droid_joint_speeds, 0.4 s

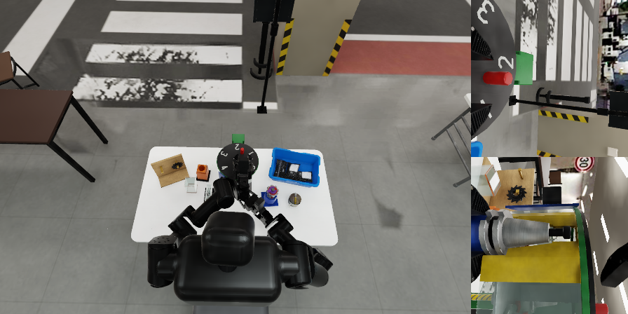R joints -2 -32 41 -95 -24 -18 7, 441 -23 201, 71 70 0, 70 -71 -1, 36. L joints -33 3 -45 -111 52 46 75, 546 -55 363, 94 0 -35, 0 -100 1, 49. Camera -106 -16 1473, 51 0 -86, 2 -100 1

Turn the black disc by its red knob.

[0.00, 0.00, 0.00, 0.00, 0.00, 0.00, 0.00, 0.77, -0.07, 0.04, -0.03, 0.08, 0.03, -0.07, -0.03, 0.49]
